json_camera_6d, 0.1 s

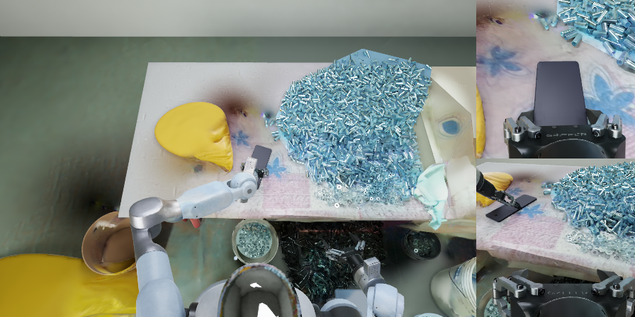R 365 289 1151, -21 -43 88, 97 -22 12, 103. L 86 35 1397, 23 -22 95, 94 28 -16, 80. Camera 1272, -1 -45 -89
{"right": {"position": [0.365, 0.289, 1.151], "rotation": [-0.143, -0.877, -0.458, 0.967, -0.222, 0.124], "gripper": 0.103}, "left": {"position": [0.086, 0.035, 1.397], "rotation": [0.235, -0.934, -0.270, 0.945, 0.285, -0.162], "gripper": 0.080}}

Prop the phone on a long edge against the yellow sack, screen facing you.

{"right": {"position": [0.365, 0.289, 1.151], "rotation": [-0.143, -0.877, -0.458, 0.967, -0.222, 0.124], "gripper": 0.103}, "left": {"position": [0.086, 0.032, 1.393], "rotation": [0.236, -0.934, -0.270, 0.945, 0.285, -0.161], "gripper": 0.040}}
